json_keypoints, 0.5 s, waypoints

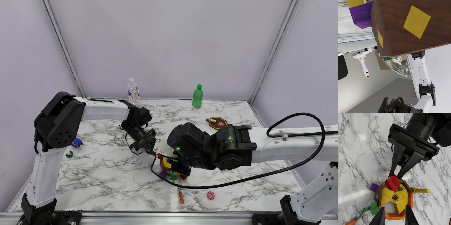R 149 -5 207, 53 49 -69, 85 -29 44, 20. L 202 36 132, -61 -72 -32, 68 -69 26, 13. Camera -174 1 659, 77 -1 -64, 0 -100 1
{"right": {"points": [86.1, -64.8, 290.4, 132.4, 0.3, 198.7, 166.3, -11.2, 216.3]}, "left": {"points": [275.7, 122.3, 171.0, 213.5, 24.2, 136.5, 191.0, 47.1, 128.0]}}

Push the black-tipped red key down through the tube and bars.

{"right": {"points": [85.9, -64.7, 285.7, 132.2, -0.8, 193.1, 166.1, -12.1, 210.8]}, "left": {"points": [275.8, 122.4, 170.7, 209.2, 28.7, 134.8, 195.6, 42.4, 129.6]}}
